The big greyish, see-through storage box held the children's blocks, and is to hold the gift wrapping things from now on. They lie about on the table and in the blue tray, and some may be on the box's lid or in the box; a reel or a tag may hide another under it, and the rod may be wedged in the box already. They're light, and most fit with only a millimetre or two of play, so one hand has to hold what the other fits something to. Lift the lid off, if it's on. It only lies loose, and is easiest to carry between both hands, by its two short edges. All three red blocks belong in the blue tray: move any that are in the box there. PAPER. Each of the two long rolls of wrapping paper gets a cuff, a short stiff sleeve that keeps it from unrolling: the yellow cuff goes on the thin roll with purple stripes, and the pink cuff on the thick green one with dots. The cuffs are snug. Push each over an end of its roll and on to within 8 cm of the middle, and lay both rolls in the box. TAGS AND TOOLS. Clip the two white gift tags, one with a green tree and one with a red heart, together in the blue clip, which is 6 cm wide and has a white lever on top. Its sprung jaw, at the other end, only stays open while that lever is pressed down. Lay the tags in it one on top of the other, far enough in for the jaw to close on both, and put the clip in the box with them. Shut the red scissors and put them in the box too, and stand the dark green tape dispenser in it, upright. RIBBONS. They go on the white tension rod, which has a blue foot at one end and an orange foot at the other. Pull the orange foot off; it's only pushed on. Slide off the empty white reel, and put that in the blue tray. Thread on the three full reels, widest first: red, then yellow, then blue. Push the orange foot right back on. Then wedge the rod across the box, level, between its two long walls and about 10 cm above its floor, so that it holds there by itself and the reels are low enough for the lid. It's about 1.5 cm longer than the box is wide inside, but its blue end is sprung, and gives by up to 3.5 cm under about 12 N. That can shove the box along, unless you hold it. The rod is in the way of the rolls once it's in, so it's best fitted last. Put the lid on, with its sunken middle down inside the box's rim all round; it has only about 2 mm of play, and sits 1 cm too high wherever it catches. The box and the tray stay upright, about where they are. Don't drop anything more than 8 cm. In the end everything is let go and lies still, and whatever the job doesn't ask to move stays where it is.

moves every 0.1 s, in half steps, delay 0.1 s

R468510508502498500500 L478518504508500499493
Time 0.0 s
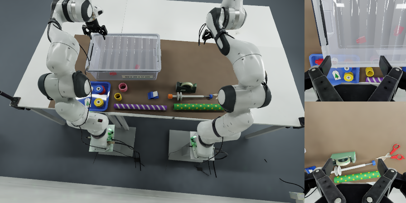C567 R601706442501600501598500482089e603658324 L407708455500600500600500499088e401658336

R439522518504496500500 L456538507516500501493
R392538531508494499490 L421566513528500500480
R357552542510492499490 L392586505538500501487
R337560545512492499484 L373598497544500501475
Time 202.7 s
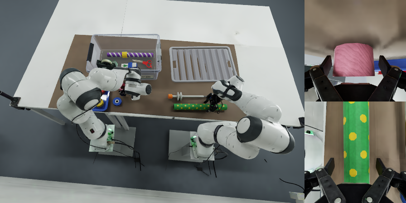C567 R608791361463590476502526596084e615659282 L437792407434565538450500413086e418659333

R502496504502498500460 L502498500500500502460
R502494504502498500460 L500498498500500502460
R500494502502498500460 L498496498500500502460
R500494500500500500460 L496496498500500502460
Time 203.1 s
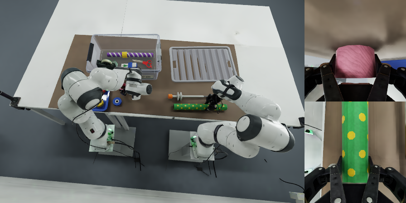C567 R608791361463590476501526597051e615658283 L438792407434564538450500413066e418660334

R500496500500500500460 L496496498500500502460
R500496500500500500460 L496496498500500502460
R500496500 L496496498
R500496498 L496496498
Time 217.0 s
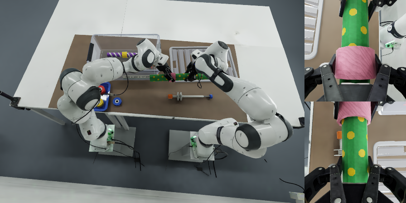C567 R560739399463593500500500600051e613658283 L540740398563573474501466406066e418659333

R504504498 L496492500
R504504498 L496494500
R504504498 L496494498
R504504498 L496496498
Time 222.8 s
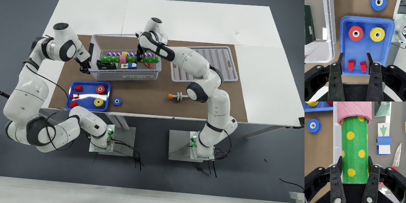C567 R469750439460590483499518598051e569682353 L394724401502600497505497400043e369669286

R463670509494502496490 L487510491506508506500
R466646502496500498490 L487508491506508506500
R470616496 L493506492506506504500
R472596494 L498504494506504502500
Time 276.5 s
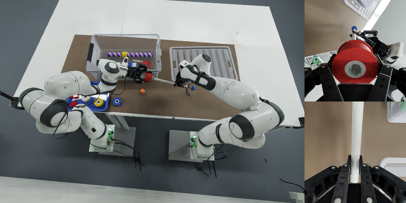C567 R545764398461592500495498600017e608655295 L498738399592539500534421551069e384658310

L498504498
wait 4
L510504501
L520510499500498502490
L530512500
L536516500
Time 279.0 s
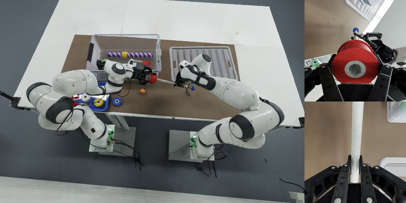C567 R546764399461592500496498600017e608655295 L506742399591541500535422551069e390657315

L494494498
L494494498
L494494498
L494494498
L494494498
L494494496
L494494496
L496496496
L496498496
L496498496
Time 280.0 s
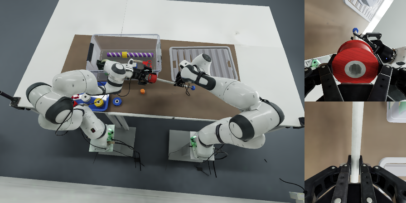C567 R545764399460592500496498600017e608655295 L506742399591541501535421551069e390657315

L496500496
L498500496
hold
hold
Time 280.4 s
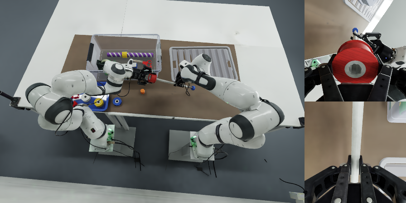C567 R545764398461592499495499600017e608655295 L506742399591541501535421551069e389657314

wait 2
L508504497
L514506499
L522510498
L528514498
L544520499
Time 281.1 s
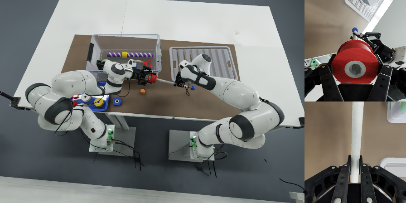C567 R545764398461592499495499600017e607655295 L506741398592540501534422552069e390657314

L556528502
L569536505
L577540509
L565536512502504504490
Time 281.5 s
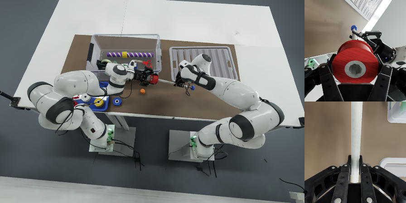C567 R545764398461592499495498600017e607655295 L511743397592539502532421553069e392657316

L551532513504504504490
L535524514
L527518512
L521516513
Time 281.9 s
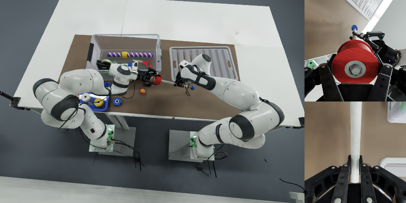C567 R545764398461592499495498600017e607655295 L514745397592539501533421552069e396656319

L521516513
L519516511
L517514511
L509510509
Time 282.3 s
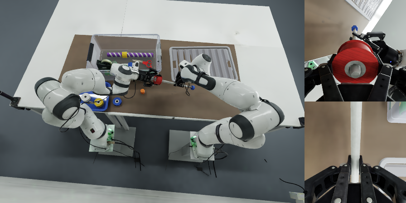C567 R545764399461592500495498600017e607655295 L517746398592540500534421551069e398656320

L502506506
L496500504
L494498502
L494498500
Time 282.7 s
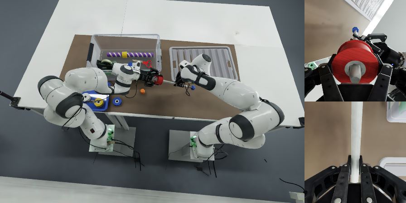C567 R546764399461592500496498600017e607655295 L518747399591540500535421551069e399656322

L494498500
L494496500
L494496500
L494496498
L494496498
L494496498
L494496498
L494496498
L494496498
L494496498
L496496500
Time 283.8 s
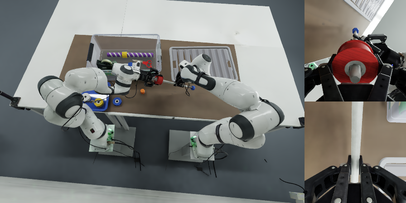C567 R545764399461592500496498600017e608655295 L518747399591541501535421551069e399656321

L496496500
L498496500
hold
hold
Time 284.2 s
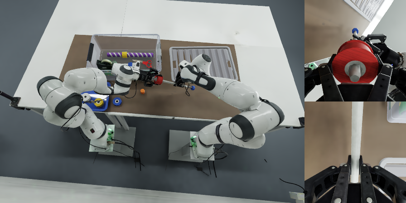C567 R545764398461592500496498600017e608655295 L517747399591541501535421551069e399656321

hold
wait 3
L500500500498500500518
L500500500498500500518
L500500500498500500518
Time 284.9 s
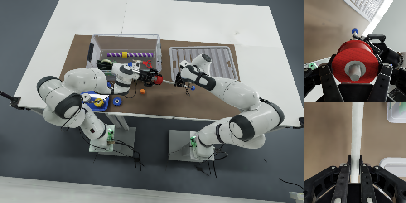C567 R545764398461592499495499600017e608655295 L517747399591541501534421551073e399656321

L502500498498500500515
R502498506 L506500494
R502498506 L507500489
R502500506 L507502489
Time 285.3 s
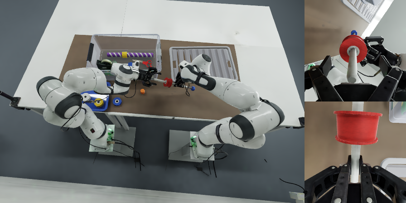C567 R545764397461592499495499600017e608656295 L516747400591540502534421551087e399656321

R502500506 L507502489
R502500506 L507502489
R502502506 L505502492
R502502504 L504502496
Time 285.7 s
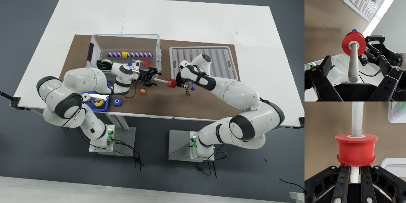C567 R545764398460592499495499600017e608656295 L517747399591541501534421551087e399656321

R502502504
L472488500496500504500
L444476500493502511500
L408462500491502517500
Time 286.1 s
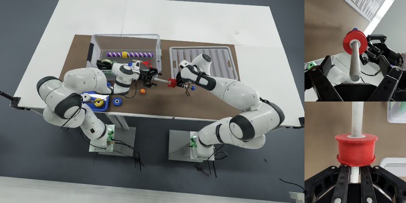C567 R545763398460592500495498600017e608656295 L516746398591542500536423553087e396656319

L382450500489502519500
L355472486487500519500
L340502471485502521500
L327536460484502523500
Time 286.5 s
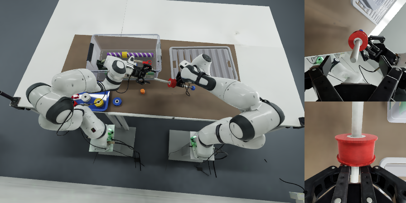C567 R545764398460592500495498600017e608656295 L499741400585552496544431557087e388658311

L324554454482502525500
L324560454482502527500
L326560454482502527500
L329558456482502527500
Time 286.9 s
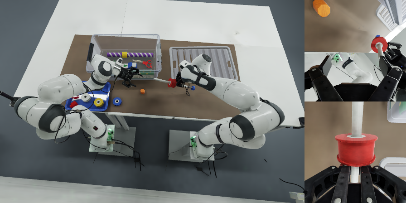C567 R545764398460592500495498600017e608656295 L473750394577562489554444563087e381660301

L329556458482500527500
L331556460482500529500
L331556461482500529500
L333556461482502529500
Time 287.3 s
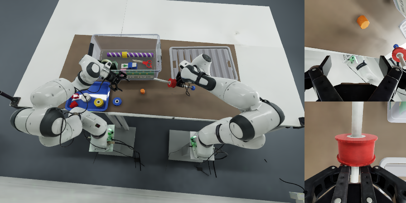C567 R546764398460592500495498600017e608656295 L448759388567572482562459567087e382662294

L333556461482502529500
L331558463480502529500
L331560463480500529500e538486523
L329564466478500530500e539480543
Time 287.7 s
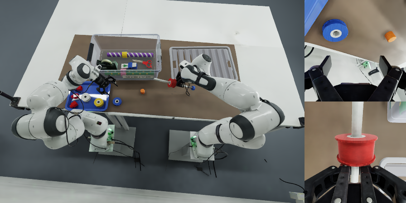C567 R546764398460592500496498600017e608656295 L424767383556579475567474570087e385662292

L327566468476502530500
L331570467476506528500
L337572469478508526500
L382572472481508519500
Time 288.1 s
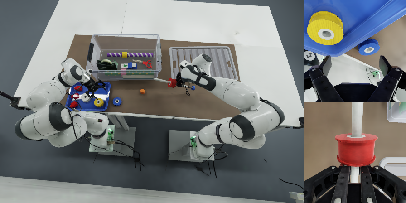C567 R546764398460592500496498600017e608656295 L401776377545584468568491573087e389660295

L424572473485508513500
L457554485491508509500
L471538492496508506500
L476526496498508504500
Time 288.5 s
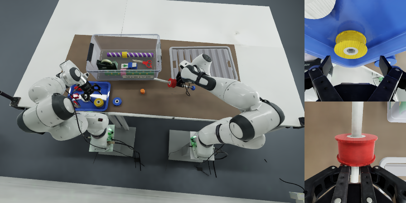C567 R546764398461592500496498600017e608656295 L394783374541583463568499573087e390658302

L478518498500508504500
L480514499502508504500
L480514499502508504500
L484514499
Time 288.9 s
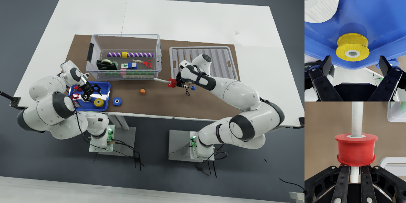C567 R546764398461592500496498600017e608656295 L393784374540584462570499572087e390658304

L488510497
L492508499
L494504498
hold
